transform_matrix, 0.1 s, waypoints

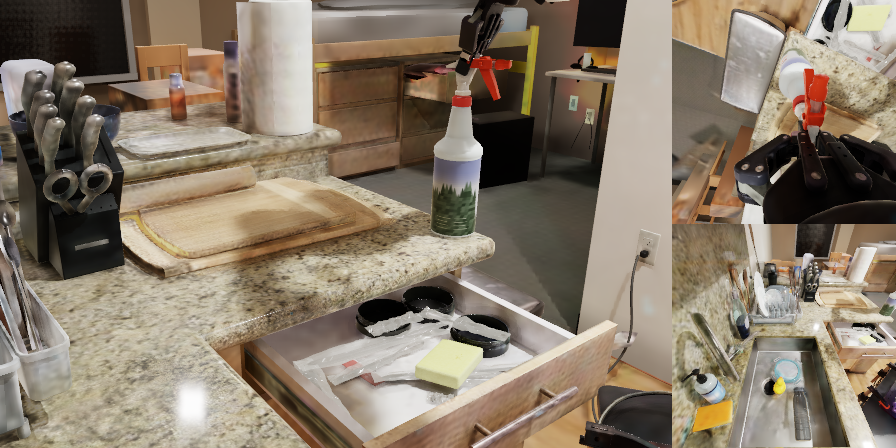R 429 -530 299, 34 -8 -94, 26 97 1, 11. Camera 306 559 423, 29 -89 -35, -95 -31 0
matrix: -0.907 0.255 0.335 0.429 0.241 0.967 -0.083 -0.530 -0.345 0.005 -0.938 0.299; gripper: 0.011

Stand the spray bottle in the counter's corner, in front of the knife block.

matrix: -0.910 0.253 0.330 0.443 0.238 0.967 -0.085 -0.511 -0.340 0.001 -0.940 0.334; gripper: 0.000
